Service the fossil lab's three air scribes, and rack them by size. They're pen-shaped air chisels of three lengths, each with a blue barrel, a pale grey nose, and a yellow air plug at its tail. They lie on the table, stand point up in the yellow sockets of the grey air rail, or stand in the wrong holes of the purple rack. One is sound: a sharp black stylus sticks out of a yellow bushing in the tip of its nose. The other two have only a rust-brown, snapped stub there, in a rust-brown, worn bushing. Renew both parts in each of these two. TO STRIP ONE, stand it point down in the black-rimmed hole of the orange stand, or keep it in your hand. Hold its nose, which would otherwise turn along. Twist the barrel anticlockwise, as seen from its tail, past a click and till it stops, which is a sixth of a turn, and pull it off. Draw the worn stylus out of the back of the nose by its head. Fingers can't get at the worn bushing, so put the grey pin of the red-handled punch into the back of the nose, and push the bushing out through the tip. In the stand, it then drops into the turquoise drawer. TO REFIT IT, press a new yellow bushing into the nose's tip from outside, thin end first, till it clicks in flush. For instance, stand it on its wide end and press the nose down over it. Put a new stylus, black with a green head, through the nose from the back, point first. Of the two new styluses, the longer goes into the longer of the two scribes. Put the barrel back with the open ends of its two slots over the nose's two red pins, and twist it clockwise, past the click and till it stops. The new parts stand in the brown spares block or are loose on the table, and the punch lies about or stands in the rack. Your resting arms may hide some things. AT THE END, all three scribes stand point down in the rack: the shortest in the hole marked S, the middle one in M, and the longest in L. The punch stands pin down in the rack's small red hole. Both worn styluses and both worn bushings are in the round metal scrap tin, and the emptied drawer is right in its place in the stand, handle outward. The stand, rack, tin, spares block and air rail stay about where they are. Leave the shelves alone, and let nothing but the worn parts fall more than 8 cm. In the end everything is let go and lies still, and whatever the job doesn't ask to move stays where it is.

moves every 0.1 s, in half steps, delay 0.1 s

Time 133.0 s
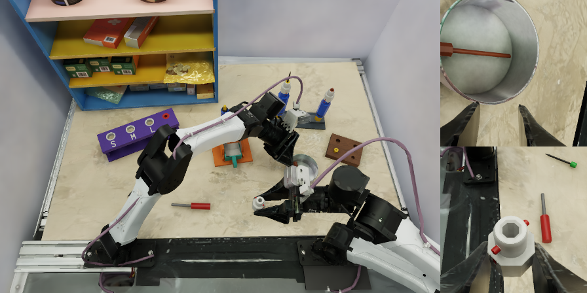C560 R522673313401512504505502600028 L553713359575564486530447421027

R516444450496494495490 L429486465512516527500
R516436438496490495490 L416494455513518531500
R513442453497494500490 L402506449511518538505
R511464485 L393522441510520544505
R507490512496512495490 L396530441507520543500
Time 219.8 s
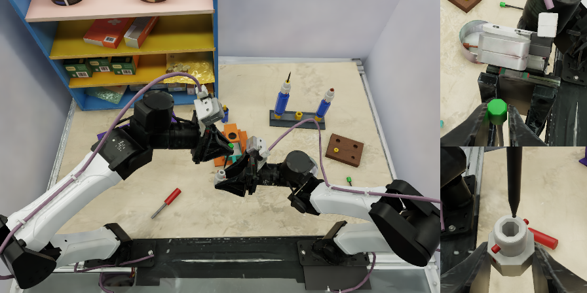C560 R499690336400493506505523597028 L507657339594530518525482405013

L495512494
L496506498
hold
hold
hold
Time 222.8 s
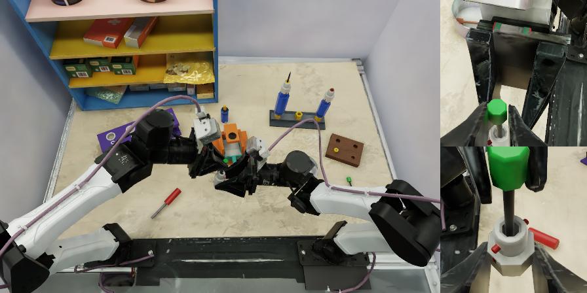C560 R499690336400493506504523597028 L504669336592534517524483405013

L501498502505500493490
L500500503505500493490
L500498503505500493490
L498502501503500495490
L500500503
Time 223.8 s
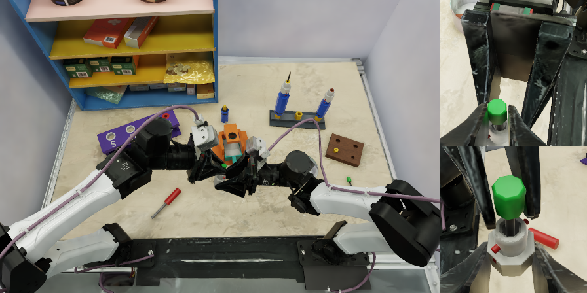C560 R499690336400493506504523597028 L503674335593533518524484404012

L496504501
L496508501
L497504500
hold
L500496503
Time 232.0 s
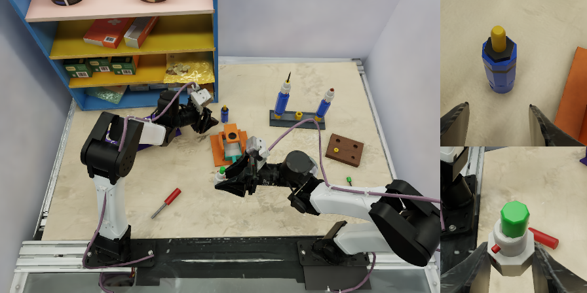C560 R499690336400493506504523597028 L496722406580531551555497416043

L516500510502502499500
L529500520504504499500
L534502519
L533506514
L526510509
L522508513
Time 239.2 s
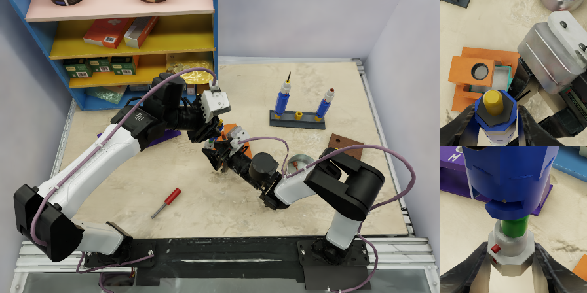C560 R491703368425495566565510575028 L500674362580552531532508406026

L493498504512502495490
L492496506513502494490
L492494506513502494490
L494488505512504495490
L495486507512504495490
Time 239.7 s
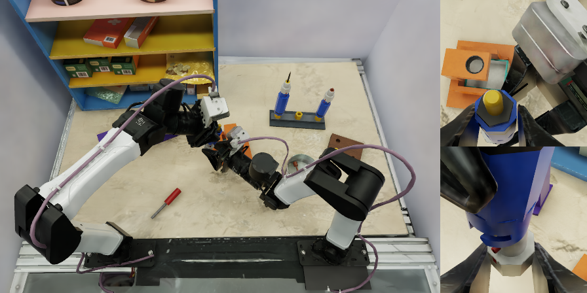C560 R491703368425495566565510575028 L499678362579552531532508406026

L495486504509504495490
L495486504509504495490
L497486503509504495490
L498486501509504495490
L500488497506504495490
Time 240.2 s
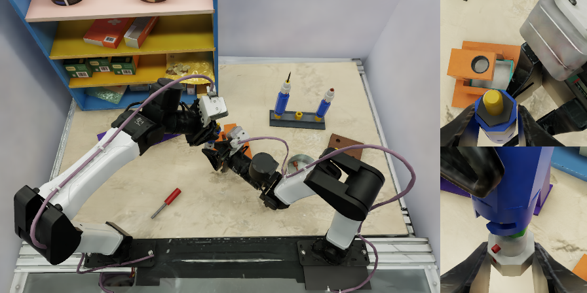C560 R491703368425495566565510575028 L498678363580551532532510406026

L502490499
L502496499
hold
hold
L500504500
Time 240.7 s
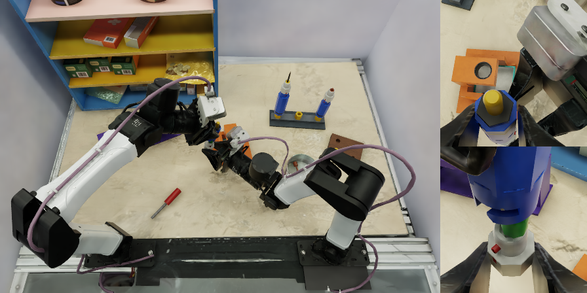C560 R491703368425495566565510575028 L498676363582548532530512405026

hold
L503508500495498504490
L504512502491496508490
L505516503488494510490
L504520507483492514490
L504514507486492512490
L501506504489494509490
L497508503491494505490
L495510504493494504490
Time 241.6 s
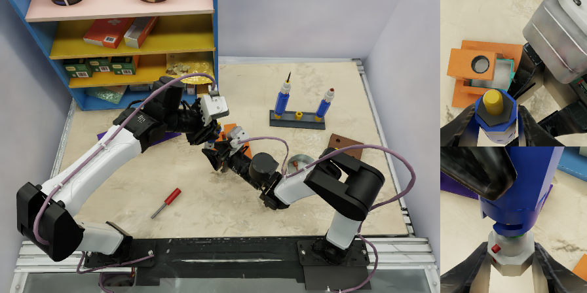C560 R491703368425495566565510575028 L498678363579553531531509405026

L495512507494494502490
L495516507495494504490
L495522504494494502490
L495522504494494502490
L495524504495494504490
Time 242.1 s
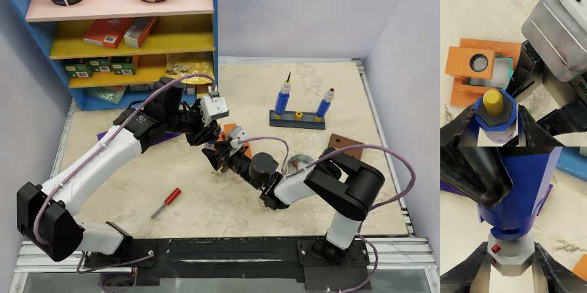C560 R491703368425495566565510575028 L498680363579553530531508405026

L495518507497494503490
L496518508497494503490
L494520508497494503490
L494520508498494501490
L492524506500496500490
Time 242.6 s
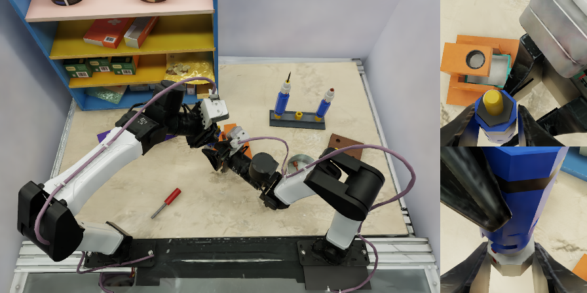C560 R491703368425495565565510575028 L498682363579554530531508405026

L490524503503496497490
L489520499505498496490
R501494502 L489520499505498496490
R503494503 L493514501505500496490
R503494503 L493514501
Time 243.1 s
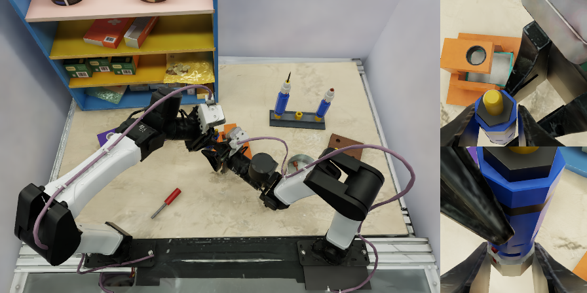C560 R491704368424496565564510576028 L497686363580551532532510406026

R503494503 L494516502
R503494503 L494514502
R501494502 L494512502
R501494502 L496510501
R501494502 L496512501
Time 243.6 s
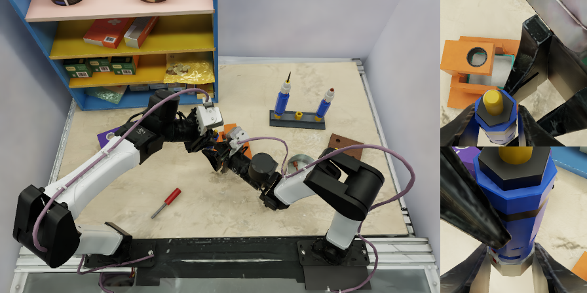C560 R491704368425496566565510575028 L497687363581549532531510406026

R501494502 L496512501
R500494500 L494512499
R499494498 L494512499
R500496500 L494510499
R500496500 L494510499
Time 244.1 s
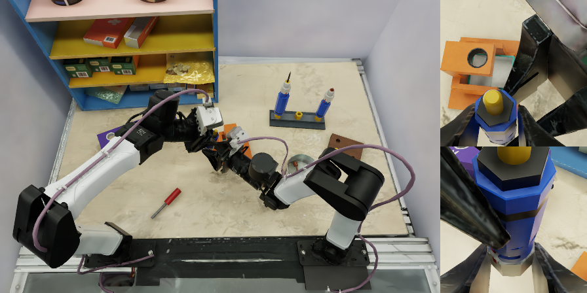C560 R491704368425496566565510575028 L497687363581548532531511406026

R500496500 L494510499
R499494498 L494510499
R500496500 L494510499
R500496500 L494510499
R500496500 L494510499
R500496500 L496510498
R500496500 L496510498
R500496500 L496510498
R500496500 L496508498
R500496500 L500500500500500500490
R500496500
R500496500
R500496500
R500496500503490500490 L502500499498514501490
R501496502506478501490 L500500497494526502490
R499496498507466499490 L502500496493538504490
R499496498510462499490 L503500497490544503490
R494496492512458498490 L499500493490548506490
R491500489512456495490 L495504488490550506490
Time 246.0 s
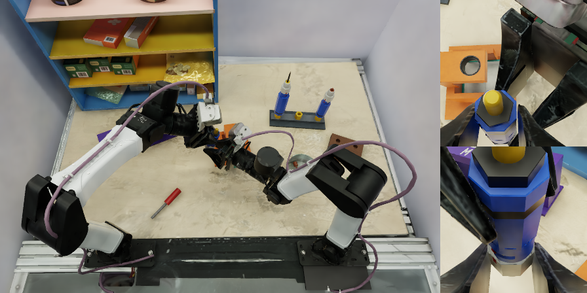C560 R492703369417495555555510583028 L497686364585549517515508402026

R488500489513454497490 L493504488491550508490
R486498493515454496490 L491502489492550506490
R485498492515452496490 L488502489494548505490
R487500490515452496490 L490504488494548505490
R487500487510462497490 L488504486495536504490
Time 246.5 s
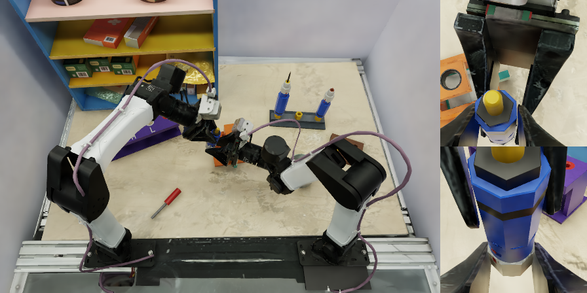C560 R493703369406493535534505594028 L497686364585551488486501401026

R487502487507472496490 L490506488497522505490
R487500487506482498490 L490504488498512504490
R488498495504490499490 L492502496501504504490
R489498496504490499490 L492502499
R489500496504490499490 L493504501
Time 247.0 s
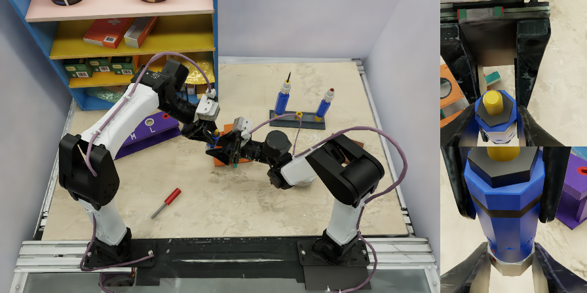C560 R492703368403493525525502597028 L496686363583551478474501403026

R490498498503492500490 L493504501
R492498496503492500490 L496502501
R495498494502494499490
R498500494 L502504499
R498502494 L502506499
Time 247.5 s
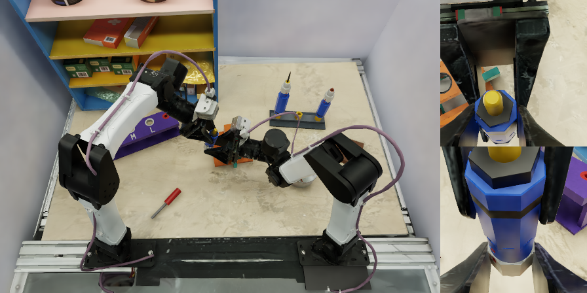C560 R491703369403493522522502597028 L495685363583552478474500403026

R499502496 L502504499
hold
hold
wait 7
R500498500501500502518
R500498500501500502518
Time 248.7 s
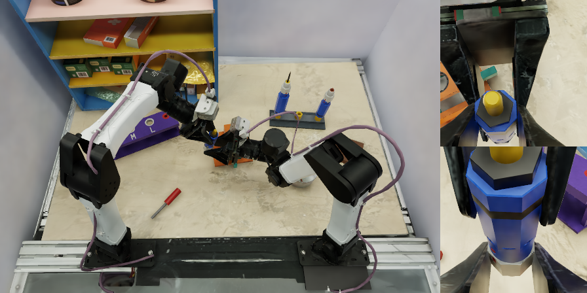C560 R491703368402494521521502598028 L494686363582552477474499403026

R500498500501500502517
R505516509492508496500 L510486499502502490490
R507532512485512492500 L513472497503502485490
R509532514484512493500 L515472496501502486490
R509532511485512492500 L515472496501502486490
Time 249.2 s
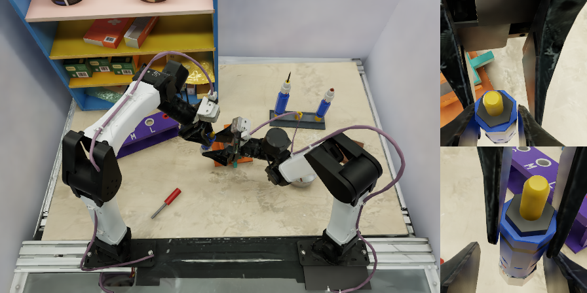C560 R490699367402488515516495599045 L493690363579558478475497403026

R525532505485510492500 L515474496501502486490
R541530497486508493500 L510476497503502487490
R556526489489504493500 L509480498502500490490
R562514487493502498500 L505484496502500493490
R543504485 L482478510503488497490
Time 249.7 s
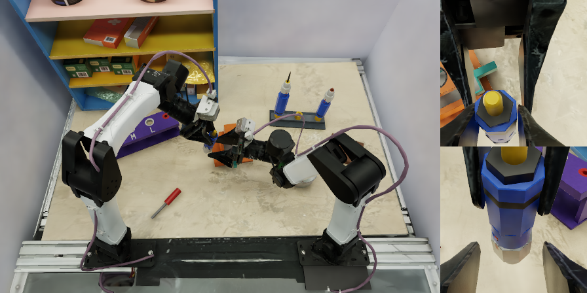C560 R496703369403493522522499597045 L494688363581553477474499403026

R522500479498494501500 L460474521500476500490
R506498479498492501500 L438470531500464503490
R502498480498492501500 L420468541498456504490
R502498480498494501500 L434478534498462504490
R503498482498494501500 L433486532497462505490
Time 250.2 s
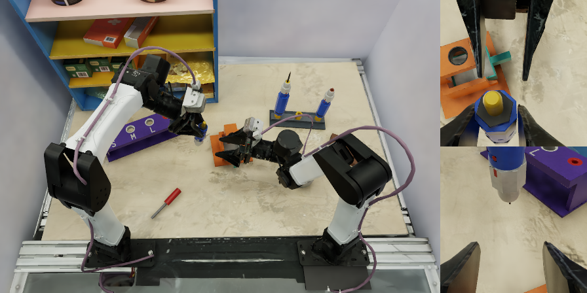C560 R500703369403493524524500597045 L486681367586551492489502401026

R503498485 L429494531495460507490
R499496490 L433500529495464507490
R499498496 L422496531495460507490
L415494532498458507490
L422500528496462508490
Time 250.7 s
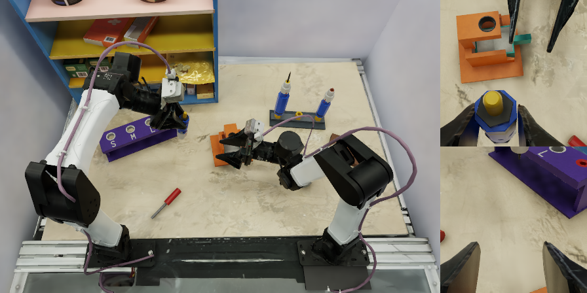C560 R500703367403493521521500598045 L475676370587549509510502400026

L414502528496460508490
L412502526498460507490
L418508524495462507490
L410508523495458507490
L409506522497458505490
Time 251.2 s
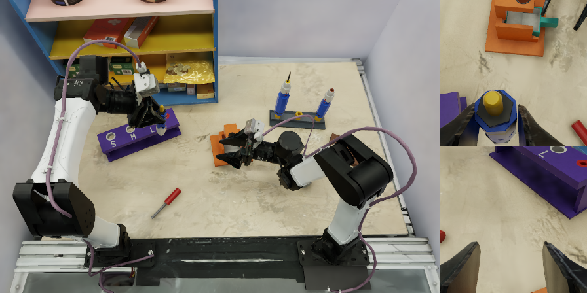C560 R500703367403493521521500598045 L461672373583548529532502405026

L417510519497462505490
L409512519497458505490
L408512517498458504490
L418514517497462505490
L411514515497458503490
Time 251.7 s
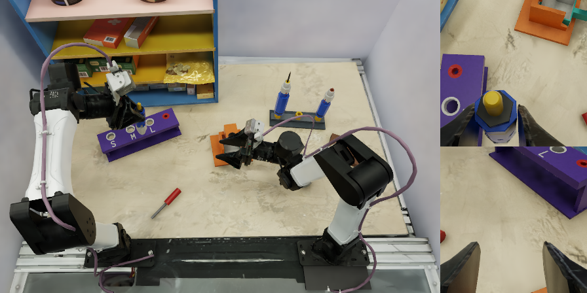C560 R500703367403493521521500598045 L446671373575546547552501415026

L408512514498456501490
L421516514497462503490
L412516511498458501490
L410516510500456500490
L427520509498462501490
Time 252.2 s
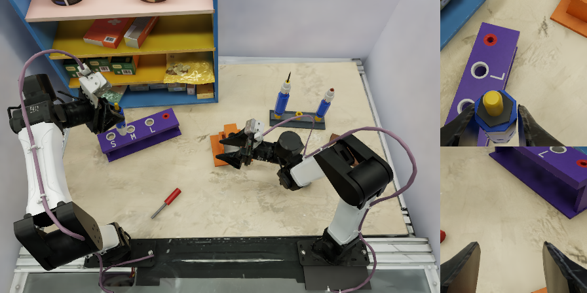C560 R500703367403493521521500598045 L433671373564544563570501428026

L419522503500458500490
L418522501503456500490
L429526502500462500490
L426526499502460499490
L436524501503464500490
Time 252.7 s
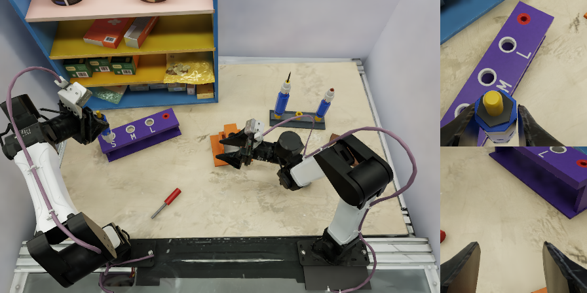C560 R500703367403493521521500598045 L422674370550541577584499446026

L435530497502464499490
L443522501501468502490
L448516507501470502490
L454516507501470502490
L451520504500468500490
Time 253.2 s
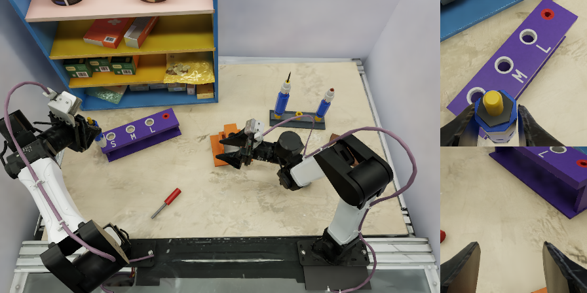C560 R500703367403493521521500598045 L417677368540537584591498458026

L450520505501466502490
L450516508500468503490
L456516516501468502490
L458516522501466502490
L461518528501464502490
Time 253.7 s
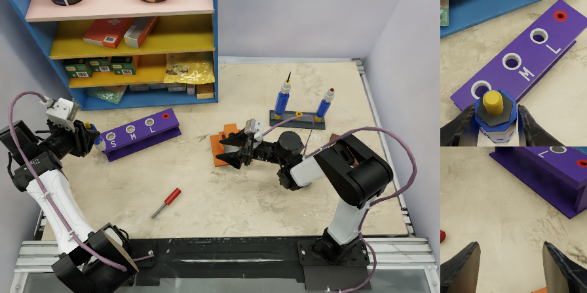C560 R500703367403493521521500598045 L415680366531534589595497468026

L461512525501470502490
L464504525501476504490
L463500521501480504490
L466502518499482506490
L469504516498484504490
